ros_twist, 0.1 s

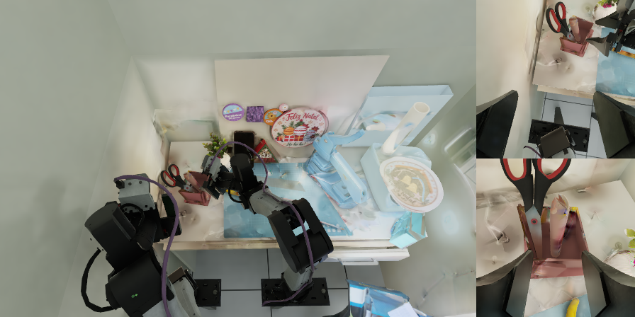R 344 121 121, 32 90 -31, 95 -31 9, 55. L 141 205 352, 82 13 -56, 15 -99 0, 87. Camera -84 -14 985, 51 2 -86, -1 -100 -2

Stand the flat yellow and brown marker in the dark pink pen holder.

right_twist: {linear: {x: -0.064, y: -0.102, z: 0.027}, angular: {x: -0.66, y: 0.16, z: 0.06}}
right_gripper: {position: 0.073}
left_twist: {linear: {x: 0.000, y: 0.000, z: 0.000}, angular: {x: 0.00, y: 0.00, z: 0.00}}
left_gripper: {position: 0.087}
